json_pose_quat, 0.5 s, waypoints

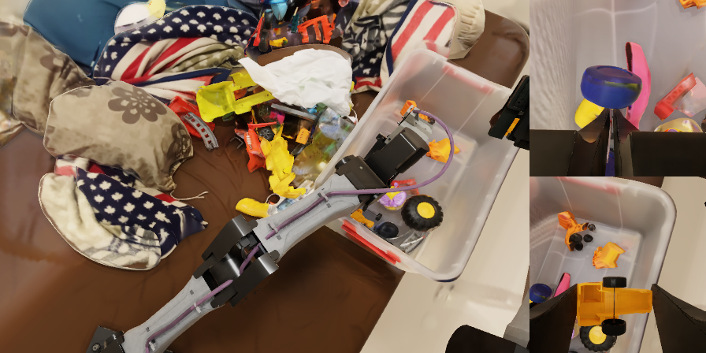R 577 -320 262, 82 -3 -58, -5 -100 -1, 67. L 548 -150 57, 74 -25 -63, -37 -93 -6, 3. Camera 145 2 770, 38 12 -92, 29 -96 -1
{"right": {"position": [0.577, -0.320, 0.262], "rotation": [0.006, 0.887, -0.024, 0.461], "gripper": 0.067}, "left": {"position": [0.548, -0.150, 0.057], "rotation": [0.053, 0.884, -0.182, 0.427], "gripper": 0.003}}

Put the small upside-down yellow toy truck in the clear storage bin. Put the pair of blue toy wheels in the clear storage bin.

{"right": {"position": [0.584, -0.319, 0.257], "rotation": [0.017, 0.891, -0.041, 0.451], "gripper": 0.027}, "left": {"position": [0.538, -0.154, 0.052], "rotation": [0.054, 0.887, -0.189, 0.419], "gripper": 0.017}}
